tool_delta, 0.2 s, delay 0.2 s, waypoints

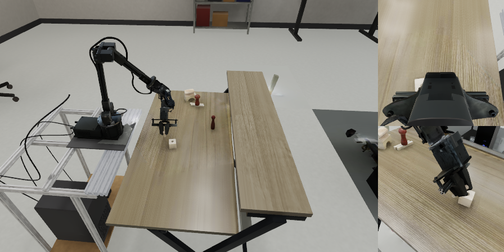R -102 600 699, -3 76 -65, -100 -2 2, 8. Camera 671, 0 63 78, 100 1 0

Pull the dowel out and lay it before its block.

R497519511501464502492
